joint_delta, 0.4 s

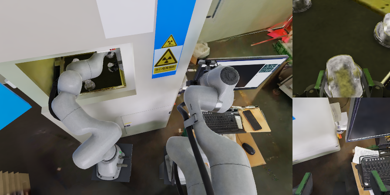R joints -2 -63 -7 -162 -3 127 -6, 349 -279 626, 46 1 -89, 3 -100 0, 86. L joints -131 -69 106 -108 118 81 -121, 682 304 363, 31 74 -60, 91 -41 -3, 58. Camera -154 7 1365, 48 0 -88, 5 -100 2

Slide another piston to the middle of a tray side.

L504503501502503497491459
